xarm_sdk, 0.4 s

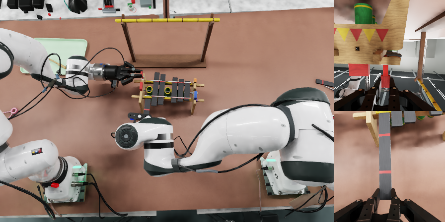R 130 136 139, 23 -2 -97, -13 -99 -1, 27. L 446 150 174, -10 -99 3, 99 -10 -1, 20. Camera -90 16 1039, 36 1 -93, -3 -100 -2
right.set_servo_cartesian([130.4, 136.0, 138.7, -179.1, -13.4, -7.4])
right.set_gripper_position(253)
left.set_servo_cartesian([445.5, 150.2, 173.9, -22.0, 88.2, -117.8])
left.set_gripper_position(185)

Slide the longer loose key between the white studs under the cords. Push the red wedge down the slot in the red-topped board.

right.set_servo_cartesian([130.4, 136.2, 138.5, -179.1, -13.4, -7.5])
right.set_gripper_position(0)
left.set_servo_cartesian([447.1, 149.8, 142.5, -161.8, 88.7, -256.8])
left.set_gripper_position(0)
